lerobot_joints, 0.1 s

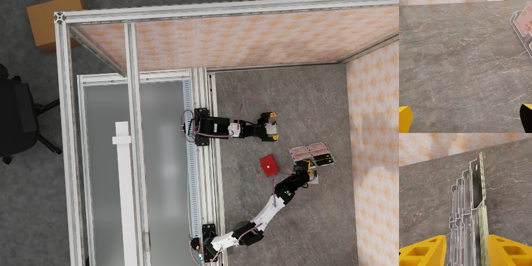R joints 40 130 111 -19 12 36, 504 69 155, 72 33 -61, 13 -93 -35, 36. L joints -5 87 21 39 -13 -4, 372 286 80, 89 9 -46, 8 -100 -6, 93. Camera -54 286 2000, 2 -1 -100, 100 -7 2
{"right_j1.pos": 39.5, "right_j2.pos": 130.4, "right_j3.pos": 110.8, "right_j4.pos": -18.6, "right_j5.pos": 12.1, "right_j6.pos": 35.7, "right_grip.pos": 39, "left_j1.pos": -4.7, "left_j2.pos": 87.3, "left_j3.pos": 21.1, "left_j4.pos": 39.0, "left_j5.pos": -12.7, "left_j6.pos": -3.6, "left_grip.pos": 100}

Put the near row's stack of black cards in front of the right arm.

{"right_j1.pos": 38.8, "right_j2.pos": 132.0, "right_j3.pos": 105.5, "right_j4.pos": -11.4, "right_j5.pos": 12.0, "right_j6.pos": 35.6, "right_grip.pos": 39, "left_j1.pos": -4.7, "left_j2.pos": 87.3, "left_j3.pos": 21.1, "left_j4.pos": 39.0, "left_j5.pos": -12.7, "left_j6.pos": -3.6, "left_grip.pos": 100}
